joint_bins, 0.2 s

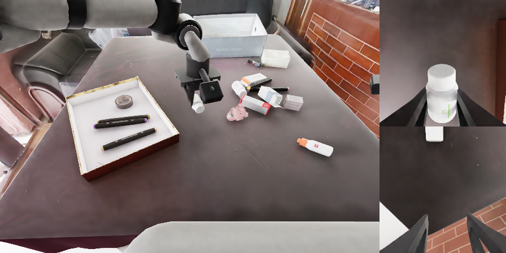R joints -80 106 -72 -129 17 42 -71, 324 -376 112, 3 4 -100, 87 -50 0, 43. L joints -90 32 -81 -85 -3 -28 -73, 483 41 70, -1 0 -100, -31 95 0, 30. Torso joints 400. Base. Camera 65 59 399, 70 0 -72, 0 -100 0

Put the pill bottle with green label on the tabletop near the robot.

128 128 128 128 128 128 128 124 109 141 110 81 137 160 138 0 128 128 128 128
